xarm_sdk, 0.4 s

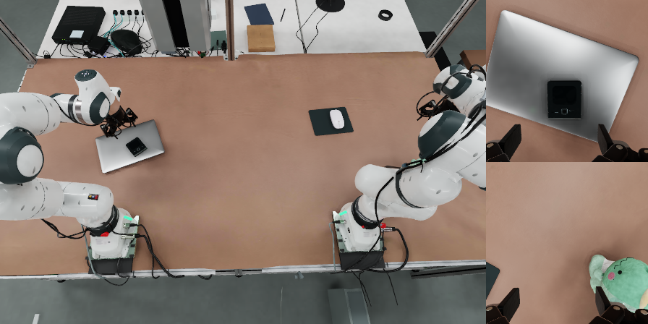R 315 -805 247, 2 8 -100, -81 -58 -6, 89. L 378 487 159, 0 0 -100, 65 -76 0, 89. Camera -292 -11 1208, 44 -2 -90, -3 -100 1
right.set_servo_cartesian([315.0, -805.0, 246.7, -176.5, 2.9, -54.0])
right.set_gripper_position(847)
left.set_servo_cartesian([377.6, 486.9, 159.4, 179.9, 0.3, 40.2])
left.set_gripper_position(845)

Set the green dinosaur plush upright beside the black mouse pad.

right.set_servo_cartesian([209.1, -838.2, 272.2, -179.1, 0.6, -70.7])
left.set_servo_cartesian([377.6, 486.9, 159.3, 180.0, 0.3, 40.3])
left.set_gripper_position(850)
